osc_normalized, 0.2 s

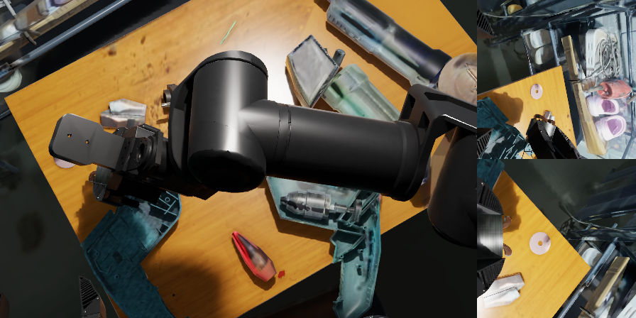R 380 110 91, 29 42 -86, 81 -58 -1, 49. L 262 229 140, 80 -13 -58, -16 -99 0, 94. Camera 177 -2 1037, 16 -6 -99, -36 -93 0

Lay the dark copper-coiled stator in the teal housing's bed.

[-0.081, 0.013, 0.002, -0.004, -0.001, 0.222, 0.88, 0.000, 0.000, 0.000, 0.000, 0.000, 0.000, -1.00]
